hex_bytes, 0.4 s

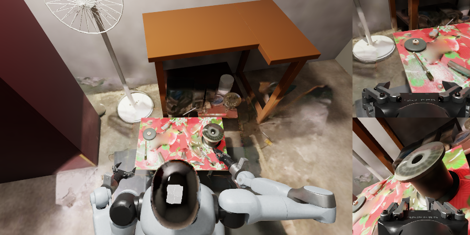R 233 1200 531, -44 40 80, 81 55 17, 31. L -331 1172 421, 24 59 77, 96 -1 -29, 102. Camera 1293, -2 83 55, 100 2 0

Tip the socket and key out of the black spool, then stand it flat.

9548A77AD883B53C86AC2800800800800800800000
